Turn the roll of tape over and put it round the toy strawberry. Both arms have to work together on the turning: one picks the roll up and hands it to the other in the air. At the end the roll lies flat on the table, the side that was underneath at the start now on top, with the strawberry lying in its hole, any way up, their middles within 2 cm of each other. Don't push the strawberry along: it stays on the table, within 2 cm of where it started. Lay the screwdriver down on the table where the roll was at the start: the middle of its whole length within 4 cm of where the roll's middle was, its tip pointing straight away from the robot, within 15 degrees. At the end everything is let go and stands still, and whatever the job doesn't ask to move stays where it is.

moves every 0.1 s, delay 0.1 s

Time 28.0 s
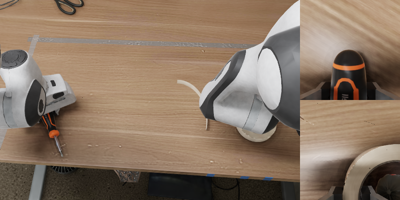C560 R572718357500600500599500487020e561571301 L425719362500600500590500544039e432571306

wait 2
R499500500500501500514 L500486500
R499500500500501500508 L502473499
R499500500500501500508 L504466499500491500490
L507463496500483500490
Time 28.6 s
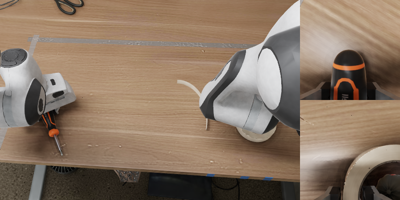C560 R572718357500600501599500486028e561571301 L424716363500600501589500545039e433570305

R499496500 L511464493499477499490
R499492500 L514467490499474499490
R499485500 L517471488499473499490
R499477499 L517473488499472499490
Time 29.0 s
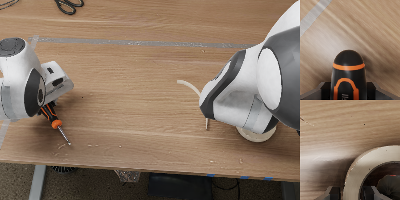C560 R572718358500600501599500486027e561571300 L427708364499600502576500565039e436565299

R499463498 L516476487498473499490
R498451495 L515477487498474499490
R497454491497501501500 L512481488498480499490
R497450487497501501500 L512483488499482499490
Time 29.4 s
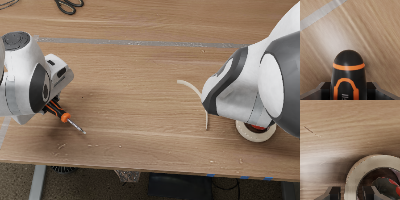C560 R573711361501600503599499487027e561568296 L430704363499600501559500580039e439563295

R497449483497502501500 L511485488499482498490
R498446481497502501500 L512486488499482498490
R498456481497502502500 L510488488499486498490
R498456476497502502500 L511488489499486499490
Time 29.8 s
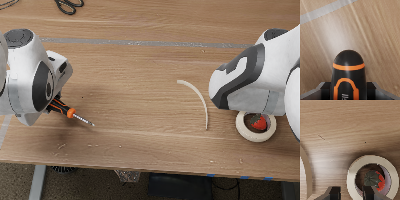C560 R573698361502600503599499487027e564561285 L433701363499600501545499589039e441561292

R498455471497502501500 L511488489498485499490
R498452467497502501500 L513487489498483499490
R498461470498502501500 L511489489499487499490
R498473475498502502500 L513488489499484499490
